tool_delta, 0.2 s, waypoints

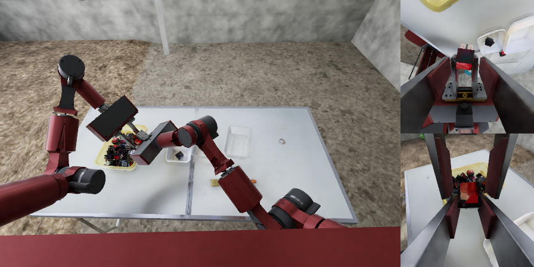R -235 579 411, -66 65 37, 49 0 87, 25. L -252 560 421, 56 77 -31, 48 1 88, 40. Base. Head 0 50. Camera 748, -2 78 62, 100 2 0

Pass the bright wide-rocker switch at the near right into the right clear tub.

R501500499499500499493 L500501486500500500499 B500500500 E500499
